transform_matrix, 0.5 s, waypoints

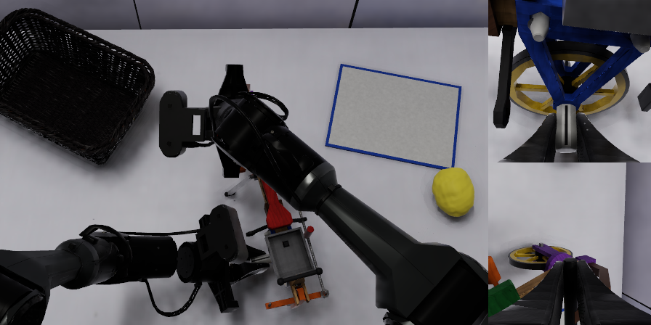R 423 46 193, 54 17 -82, 84 -3 54, 9. L 254 -4 49, 16 -81 -57, -96 -26 10, 13. Camera 28 14 931, 40 0 -92, 1 -100 0
right matrix: -0.070 0.839 0.540 0.423 0.984 -0.029 0.173 0.046 0.161 0.544 -0.823 0.193; gripper: 0.009
left matrix: 0.226 -0.961 0.159 0.254 -0.530 -0.258 -0.808 -0.004 0.817 0.098 -0.568 0.049; gripper: 0.013

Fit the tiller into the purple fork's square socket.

right matrix: -0.381 0.803 0.459 0.418 0.910 0.235 0.342 0.032 0.167 0.547 -0.820 0.195; gripper: 0.000
left gripper: 0.000
